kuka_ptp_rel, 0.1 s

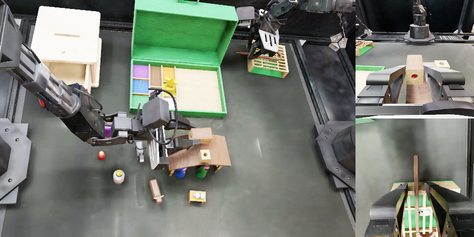R joints -56 14 19 9 50 -54, 325 -223 42, 2 16 -99, 99 -14 -1, 24. L joints 2 14 54 2 -59 0, 15 9 116, 3 -99 -12, -100 -3 0, 28. Camera -260 191 700, 46 -21 -86, -10 -98 19

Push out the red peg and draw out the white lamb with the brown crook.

R: PTP_REL {A1 0.02, A2 0.08, A3 0.21, A4 0.02, A5 0.09, A6 -0.18}
R: GRIP(24.2)
L: GRIP(14.9)
